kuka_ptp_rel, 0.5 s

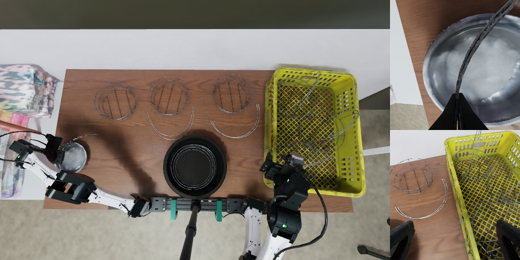R joints -17 42 66 -59 -1 -1, 214 -316 340, 79 -24 -57, -29 -96 0, 90. L joints 62 133 117 -63 0 68, 231 691 88, 9 16 -98, -9 -98 -17, 2. Camera 149 -1 1102, 22 1 -98, 2 -100 -1

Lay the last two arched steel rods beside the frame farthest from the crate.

R: GRIP(90.8)
L: PTP_REL {A1 -0.14, A2 0.10, A3 0.26, A4 -0.08, A5 -0.42, A6 -0.36}
L: GRIP(0.0)
